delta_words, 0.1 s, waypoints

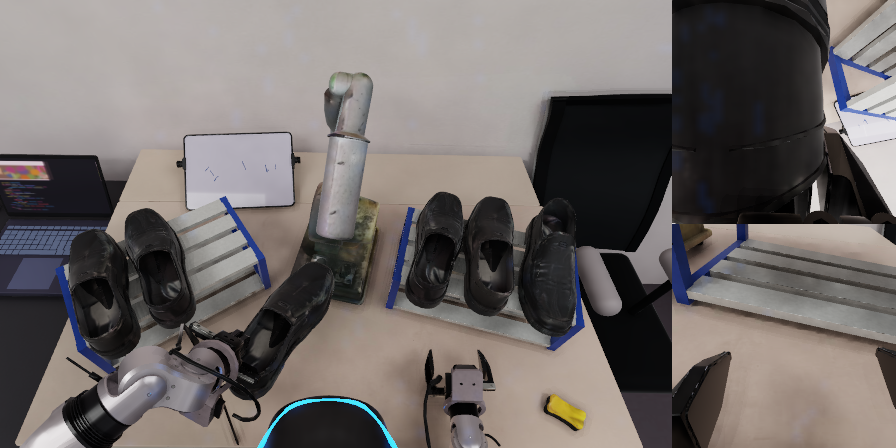R 252 782 279, 9 22 97, 99 -15 -6, 86. L -134 619 242, 17 77 62, -90 -13 41, 7. Camera 837, 2 79 61, 100 -2 0

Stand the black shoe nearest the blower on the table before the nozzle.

R right 0 L right 34 down 11 tipaway 1 cw 10 tipright 1 close 7
